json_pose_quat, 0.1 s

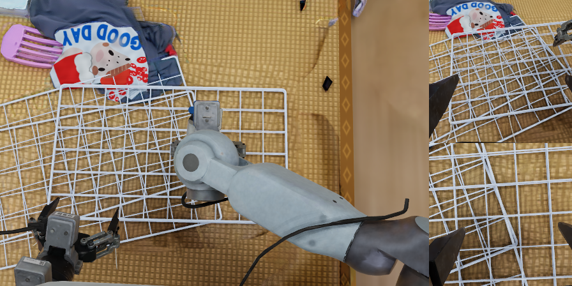R 452 23 89, 36 1 -93, 4 -100 0, 95. L 294 216 235, 80 -10 -59, -13 -99 0, 101. Camera 99 -9 1203, 31 2 -95, 6 -100 0
{"right": {"position": [0.452, 0.023, 0.089], "rotation": [0.003, -0.983, -0.018, -0.182], "gripper": 0.095}, "left": {"position": [0.294, 0.216, 0.235], "rotation": [0.027, 0.889, -0.058, 0.454], "gripper": 0.101}}

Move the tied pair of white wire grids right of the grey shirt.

{"right": {"position": [0.452, 0.026, 0.082], "rotation": [0.002, -0.983, -0.019, -0.183], "gripper": 0.094}}
